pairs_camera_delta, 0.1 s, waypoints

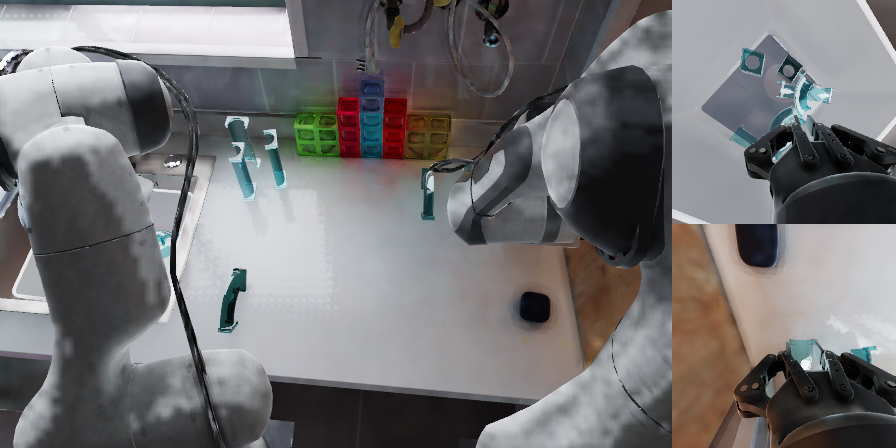R 305 1 999, 8 39 92, -99 -8 12, 42. L -490 15 1211, -21 48 85, -57 -77 29, 19. Camera 1117, -6 -53 -84

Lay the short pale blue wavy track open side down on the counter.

R: position x=+2 y=+6 z=+10 rotation rx=-1.7 ry=-0.5 rz=-1.8 grip=-40 | L: position x=+0 y=+8 z=+3 rotation rx=-1.6 ry=+0.7 rz=+2.1 grip=+1
